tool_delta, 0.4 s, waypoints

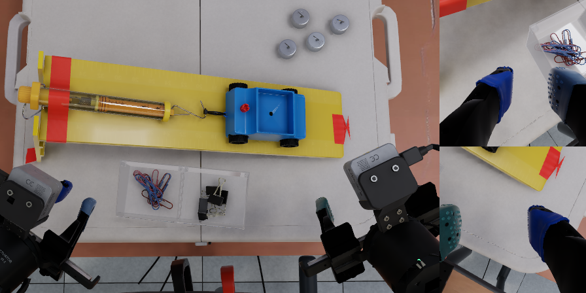R 126 512 25, -25 82 52, 90 1 43, 45. L -178 531 25, 40 72 57, 82 -1 -57, 27. Camera 638, -2 99 16, 100 2 0

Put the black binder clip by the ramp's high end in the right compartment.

R500500500500500500501 L478466484501502501513
